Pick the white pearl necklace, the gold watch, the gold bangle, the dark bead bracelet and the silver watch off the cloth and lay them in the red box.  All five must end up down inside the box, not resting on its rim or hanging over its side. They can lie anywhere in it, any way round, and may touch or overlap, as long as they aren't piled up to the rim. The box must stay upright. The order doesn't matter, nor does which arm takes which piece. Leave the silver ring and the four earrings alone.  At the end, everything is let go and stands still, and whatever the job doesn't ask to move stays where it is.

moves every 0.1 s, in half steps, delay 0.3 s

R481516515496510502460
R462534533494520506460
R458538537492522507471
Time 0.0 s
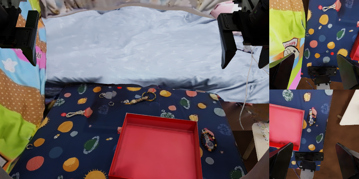C538 R564565360498589545600501502087 L427562357497586550600502502087

R461542547492530507494
R462542553494538504500
R456544555494540504500
R454548557494542506500
R454550559494544506500
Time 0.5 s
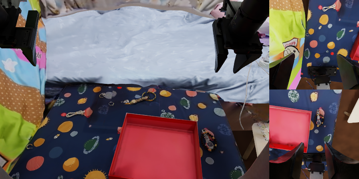C538 R556572364497592540600506494043 L427562357497586550600502502087

R454550557494544506500
R452550557494544504500
R452550555494544504500
R452546555494544506500
R450542560496542506500
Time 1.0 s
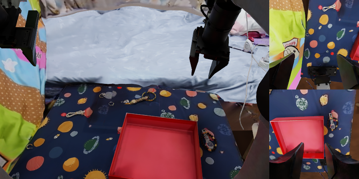C538 R544582373500594533596509474043 L427562357497586550600502502087

R450536562498542506500
R448532564500542506500
R448532562498542506500
R446536562498542506500
R446538560496540506500
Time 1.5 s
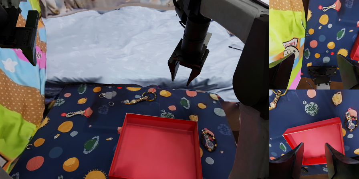C538 R533594382502597524588510453043 L427562357497586550600502502087

R446540556494540506500
R446540556494540506500
R447540550492540507500
R445544544491538509500
R444548538487538509500
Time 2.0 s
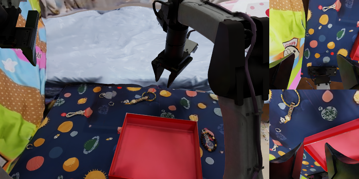C538 R522603394501598520574512434043 L427562357497586550600502502087

R446552530485538509500
R449556522481536509500
R455556511481534509500
R466544500482526507500
R477540490480522505500
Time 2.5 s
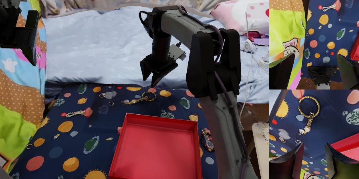C538 R512613406500598519558515420043 L427562357497586550600502502087

R483536487482518503500
R485534487482516503500
R489536483482512501500
R489530483484510501500
R491526483484508501500
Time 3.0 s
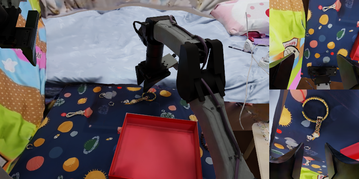C538 R507622410498599514545513412043 L427562357497586550600502502087

R491522483486508501500
R491524483486508501500
R493526480484508501500
R493526480486506499500
R493522480486504499500
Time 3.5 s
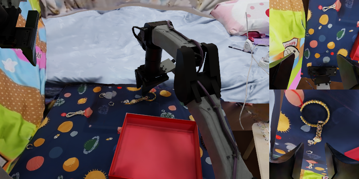C538 R506626411498599511540511409043 L427562357497586550600502502087

R495514480488502499500
R495508480488502499500
R495508478488502499500
R494508476488502499500
R496510474488500499500
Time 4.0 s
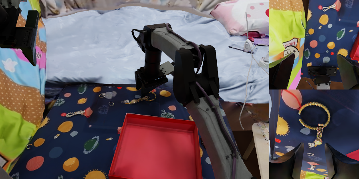C538 R505629411498600509538509408043 L427562357497586550600502502087

R496510474488500499500
R496510474488500499500
R496510474488500499500
R496510474488500499500
R496510474488500499500
R498510474488500499500
R500510478490500499500
R501510484492500499500
R503504490494502498500
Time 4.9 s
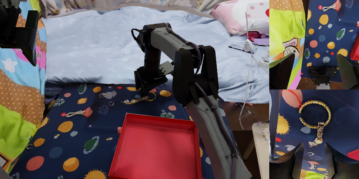C538 R505628411497600508538509408043 L427562357497586550600502502087

R502502494
R502500496
hold
hold
hold
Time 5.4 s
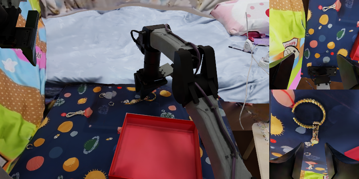C538 R505629408498600505537505407043 L427562357497586550600502502087

hold
hold
hold
hold
hold
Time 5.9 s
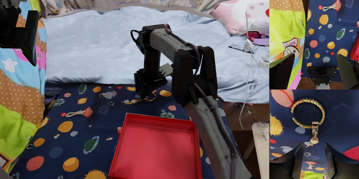C538 R505629408498600504537505407043 L427562357497586550600502502087

R500506500
R498512500
R498518500
R498520500
R496520504
R493516509506500502500
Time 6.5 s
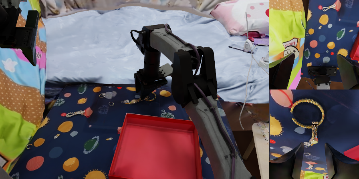C538 R505630408498600503537504407043 L427562357497586550600502502087

R491516511508500503500
R491508513508500503500
R491502515510500503500
R493498519512500503500
R493502515510500503500
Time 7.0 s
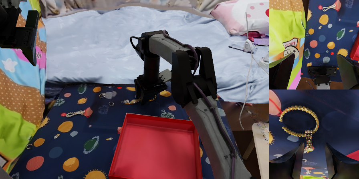C538 R505636406500600499537499407043 L427562357497586550600502502087

R495502512510500503500
R500500500500500500500
hold
hold
hold
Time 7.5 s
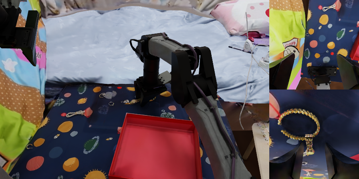C538 R505637406499600500537500407043 L427562357497586550600502502087

hold
hold
hold
R500500500500500500460
R500500500500500500460
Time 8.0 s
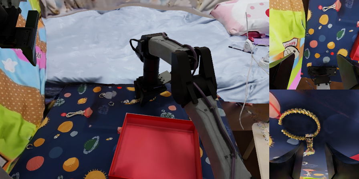C538 R505637406499600500537500407043 L427562357497586550600502502087

R500500500500500500477
R500500500500500500490
R500500500500500500490
R500500500500500500490
hold
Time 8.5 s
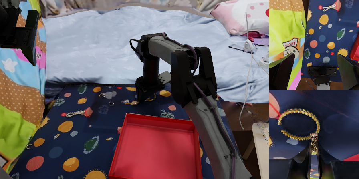C538 R505637406500600500537500407011 L427562357497586550600502502087

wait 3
R500462502508498503490
R498426502515498507490
R498400496519486509490
R497374492523474508490
R496368474523464508490
R499378450516458505490
R497408424510454503490
R496432412506452502490
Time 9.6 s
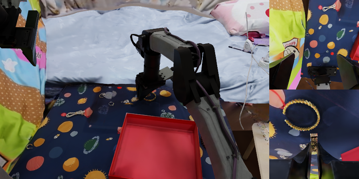C538 R505630406497600504541504409011 L427562357497586550600502502087

R496452408506452502490
R493458420510454503490
R493458428514454505490
R491458432517454507490
R491458432517454509490
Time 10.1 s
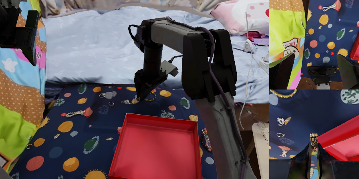C538 R505620389498600500562501422011 L427562357497586550600502502087

R491462430517454509490
R491468428515454509490
R491474426515454509490
R492496434515454509490
R492516442513454509490
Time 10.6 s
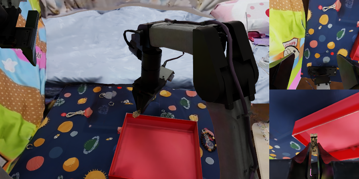C538 R504617371498600497580500440011 L427562357497586550600502502087

R494540466513456509490
R493550486513458511490
R492536505515466513490
R491530513517470513490
R489530515515474511490
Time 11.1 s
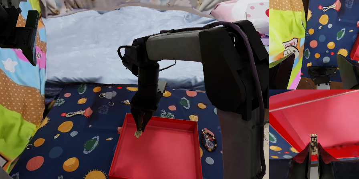C538 R504622356499600494593498463011 L427562357497586550600502502087

R491534511513474509490
R493532511509478507490
R495528508506482506490
R496528506506486504490
R496526504506490504490
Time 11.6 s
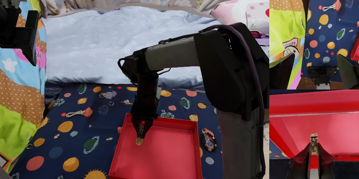C538 R504629356497600497597503477011 L427562357497586550600502502087

R498526502504492504490
R498528502504492504490
R498530502504494504490
R498524502504494504490
R498516504504494504490
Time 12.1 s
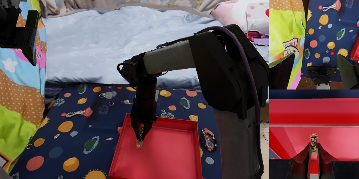C538 R503632357496600497598503481011 L427562357497586550600502502087

R498510504504494504490
R498508502504494504490
R498508502504494504490
R498508502504494504490
R498508502504494504490
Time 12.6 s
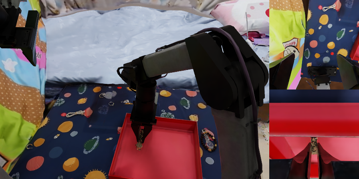C538 R503635357497600497598503481011 L427562357497586550600502502087

R498508502504494504490
R498506502504496504490
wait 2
R498496502
hold
R500496500
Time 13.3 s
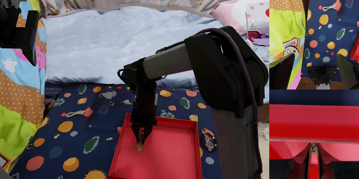C538 R503636357496600498599504483011 L427562357497586550600502502087

R500496502
R500494502
R500494500
R500494500
R500494500
R500494500
R500494500
R500494500
R500494502
R500494500
R500494500
R500494500
R500494500502500502517
R500494502502500502517
R500494500502500500514
R506496500
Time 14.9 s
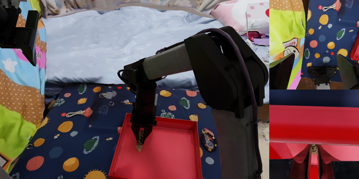C538 R503637357495600498599504484012 L427562357497586550600502502087

R506496500
R506496500
R506460500
R506424500504500498500
R506396506508502495500
R505376514514502497500
R512388533514502495500
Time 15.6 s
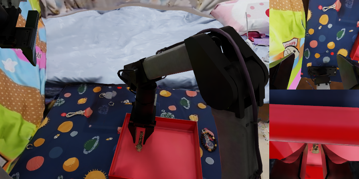C538 R502636357494600498599506484026 L427562357497586550600502502087

R525408544511502489500
R535444566511504485500
R543476579509504483500
R550504585505504480500
R550518587505504480540
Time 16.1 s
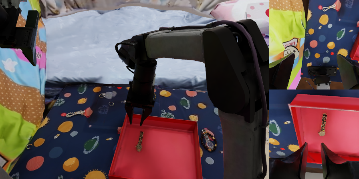C538 R499617363490599506598511486026 L427562357497586550600502502087

R544514589507502481540
R542508591511502483540
R541508597511502485520
R545512595511504483512
R545514595511504483500
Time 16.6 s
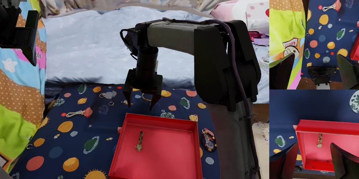C538 R503616379493599512598509485069 L427562357497586550600502502087

R544518591509504483500
R544520591509504483500
R546522589509504483500
R542520559505504484500
R541524549503504484500
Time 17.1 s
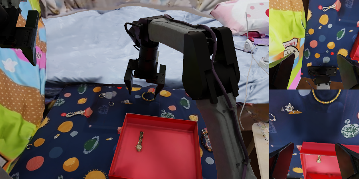C538 R505618398495598521598508484085 L427562357497586550600502502087

R539528541503504484500
R537530548505504486500
R539530539503506486500
R536530532501506486500
R534530524499506488500
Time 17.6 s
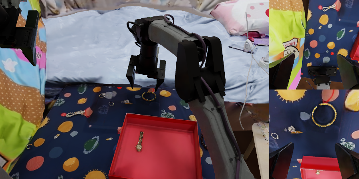C538 R507621409498597525599506485085 L427562357497586550600502502087

R531530518499504486500
R531530516497504486500
R531530518499506488500
R531528516499506488500
R533530514497506488500
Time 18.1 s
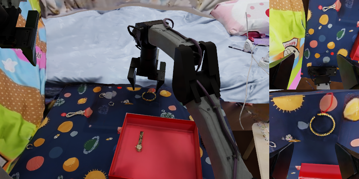C538 R508625412499597526599505485085 L427562357497586550600502502087

R533528514497506488500
R531526514499506488500
R533518510499506488500
R531512510499506488500
R531512510499506488500
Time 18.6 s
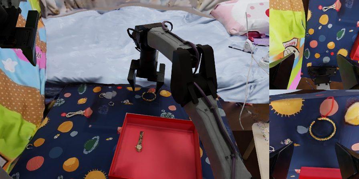C538 R509628414500597525599504485085 L427562357497586550600502502087

R531512510499506490500
R531514508499506488500
R530514506499506488500
R530514506499506488500
R530514506499506490500
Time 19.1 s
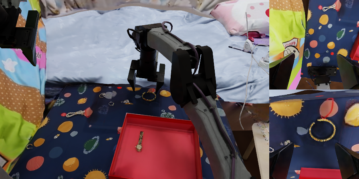C538 R509628414500597525599503485085 L427562357497586550600502502087

R530514506499504490500
R530514506499504490500
R530512506499506490500
R531510508499506490500
R529510508499506490500
R529510508501506490500
R529508510501506490500
R529510510501506490500
R529508508501506490500
R529508510501506490500
R529508508501506490500
R529508508499506490500
R529508508499506490500
R529508510501506490500
R529510510501506490500
R529510510501506490500
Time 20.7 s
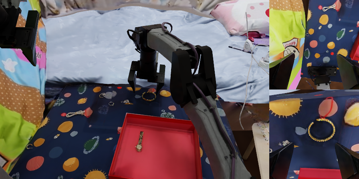C538 R509629414501597524599503485085 L427562357497586550600502502087

R529512510501506490500
R533516512501506490500
R537520514501506490500
R539522515503506490500
R540520523505506490500
R536512526509506491500
R530506528512504493500
R528510524509504491500
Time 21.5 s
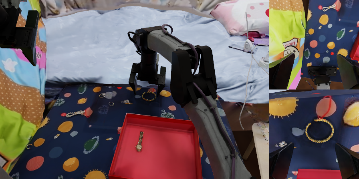C538 R510632413502598522599501485085 L427562357497586550600502502087

R524500526512504493500
R524496528514506493500
R524502524512506493500
R526502522510506493500
R500500500500500500500
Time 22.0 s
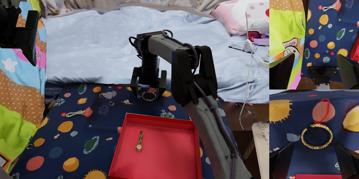C538 R511636413503598521599500485085 L427562357497586550600502502087

hold
R502498500
R506498504
R506498504500502500460
R506498504500502500460
R508498503502502500460
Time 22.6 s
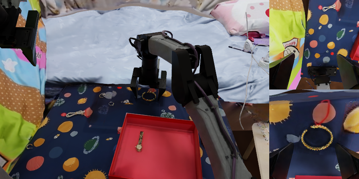C538 R511636413502598522599501485085 L427562357497586550600502502087

R508498505502502498460
R508498503502502498460
R508498503500502498460
R508498503
R508498503
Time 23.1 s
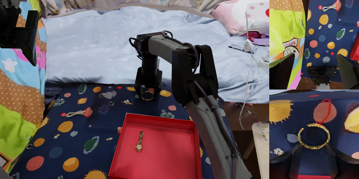C538 R511636413502598522599501485050 L427562357497586550600502502087

R508498505
R508498505
R508498505
R508498505
R508498505
R506498506
R504498506
R502498504
R502498504
R504500504
R504498504
R504498504
R504500504
R504500504
R502500504
R502500504
R502498504
R504500504
R504502502
R506504500
R504504500
R504504500500502498472
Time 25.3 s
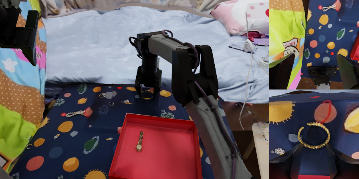C538 R511636413501597523599502485048 L427562357497586550600502502087

R506504500500502498492
R506506502
R506506500
R504506500
R504504500500500498540
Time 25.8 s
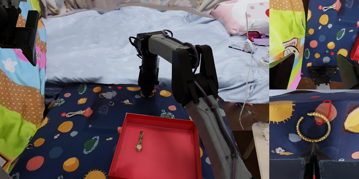C538 R511635413501597523599502485000 L427562357497586550600502502087

R506506500500502498540
R506506500500502498540
R506506498500502498540
R506506498498500498540
R506504500500500498524
R504500502500500498507
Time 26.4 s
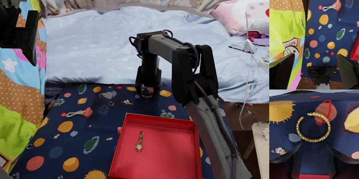C538 R511636413501597522599502485054 L427562357497586550600502502087

R504500502
R504500502
R502500504
R502500504
R505490520510502495500
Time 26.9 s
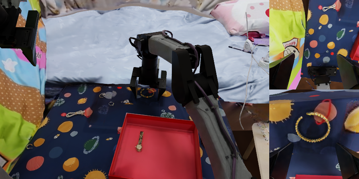C538 R511636413502598522599502485086 L427562357497586550600502502087

R508480536518502493500
R509482543520504493500
R511484545521504491500
R511492545521504491500
R513500543519504491500
R513502543519504491500
R513502541519504491500
R512504535515502491500
R512506527512502493500
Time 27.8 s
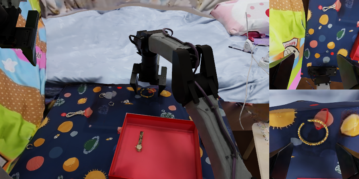C538 R511634417504596529599501485086 L427562357497586550600502502087

R511508519510502493500
R511508517508504493500
R511508515508504493500
R511502515508504493500
R511502515508504493500
